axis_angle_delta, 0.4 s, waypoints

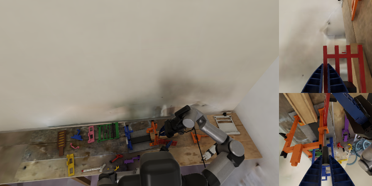R 367 -115 236, 8 51 -85, -99 16 1, 14. L 336 -198 133, 71 -70 0, 0 0 -100, 8. Camera -65 41 1203, 65 -4 -76, -9 -100 -3

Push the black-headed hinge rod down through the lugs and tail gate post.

right position: -0.1 0.0 -0.8; rotation: -0.66 -0.18 0.73 0.4; gripper: 0.0
left position: -0.1 0.0 0.0; rotation: -0.38 -0.71 -0.59 0.1; gripper: 0.0
